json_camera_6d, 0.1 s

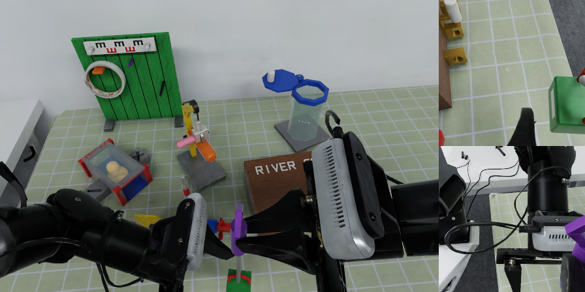R 31 88 312, -89 23 40, 10 -75 65, 15. L 3 188 440, 80 47 37, -12 74 -67, 69. Camera 588, -5 -66 -75
{"right": {"position": [0.031, 0.088, 0.312], "rotation": [-0.450, -0.619, -0.643, 0.099, -0.750, 0.653], "gripper": 0.015}, "left": {"position": [0.003, 0.188, 0.440], "rotation": [0.588, -0.489, -0.645, -0.119, 0.736, -0.666], "gripper": 0.069}}

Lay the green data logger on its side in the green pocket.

{"right": {"position": [0.031, 0.088, 0.312], "rotation": [-0.451, -0.620, -0.642, 0.098, -0.750, 0.654], "gripper": 0.000}, "left": {"position": [0.017, 0.196, 0.452], "rotation": [0.594, -0.472, -0.651, -0.114, 0.752, -0.649], "gripper": 0.070}}
